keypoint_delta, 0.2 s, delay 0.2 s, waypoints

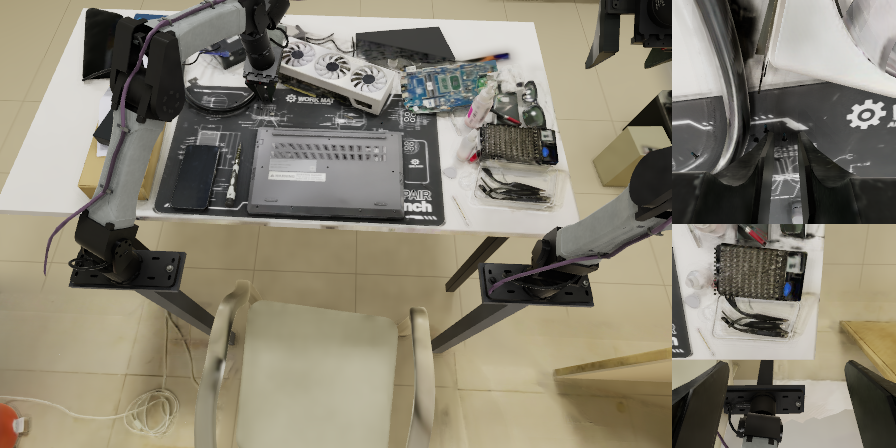R 449 459 500, 3 88 47, 100 -2 -2, 87. L -161 755 694, 4 97 22, 98 0 -19, 17. Camera 773, 1 91 42, 100 -1 0

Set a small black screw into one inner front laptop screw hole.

L499491498506499503498500506
